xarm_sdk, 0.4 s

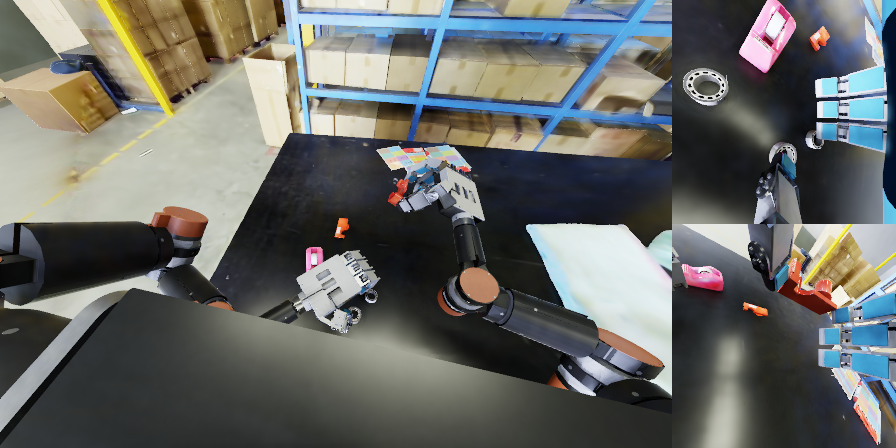R 601 -89 215, 16 55 -82, -90 43 12, 67, tips -99 -51 144, -129 -154 145, -83 -144 139, -56 -158 135. L 339 20 52, 16 -1 -99, 96 -25 16, 51, tips -101 61 138, -105 124 139, -79 142 138, -49 152 132. Base. Head 12 52. Camera 129 13 650, 61 14 -78, 21 -98 -1
right.set_servo_cartesian([600.8, -89.1, 214.7, 171.9, 34.2, -120.0])
right.set_gripper_position(401)
right.move_thumb(-98.7, -50.6, 144.2)
right.move_index(-128.8, -153.7, 144.8)
right.move_middle(-83.4, -143.6, 138.7)
right.move_ring(-55.9, -158.4, 135.2)
left.set_servo_cartesian([339.1, 20.1, 51.5, 171.0, -1.7, 75.6])
left.set_gripper_position(297)
left.move_thumb(-100.8, 60.7, 138.1)
left.move_index(-104.8, 124.3, 139.0)
left.move_middle(-78.8, 141.7, 138.0)
left.move_ring(-48.7, 151.5, 132.0)
base.move(0.0, 0.0, 0.0)
head.move(11.5, 51.6)

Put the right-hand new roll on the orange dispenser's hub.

right.set_gripper_position(391)
right.move_thumb(-99.0, -50.4, 144.2)
right.move_index(-128.6, -153.4, 144.8)
right.move_middle(-83.5, -143.7, 138.7)
right.move_ring(-56.2, -159.0, 135.4)
left.set_servo_cartesian([318.7, 18.6, 53.8, 171.2, -1.5, 70.7])
left.set_gripper_position(310)
left.move_thumb(-100.9, 60.9, 138.0)
left.move_index(-104.8, 124.4, 139.0)
left.move_middle(-78.9, 141.8, 138.0)
left.move_ring(-48.8, 151.6, 132.0)
head.move(11.4, 51.5)
